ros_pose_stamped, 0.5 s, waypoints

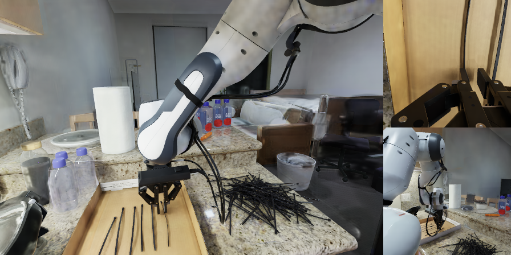R 530 266 25, 2 0 -100, 18 98 0, 19. Camera 21 402 426, 87 -43 -25, -44 -90 -2
pose: {position: {x: 0.5304, y: 0.2660, z: 0.0247}, orientation: {x: 0.090, y: 0.996, z: 0.000, w: 0.010}}
gripper: {position: 0.0185}

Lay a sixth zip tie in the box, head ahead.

pose: {position: {x: 0.5306, y: 0.2663, z: 0.1207}, orientation: {x: 0.090, y: 0.996, z: -0.003, w: 0.003}}
gripper: {position: 0.0592}
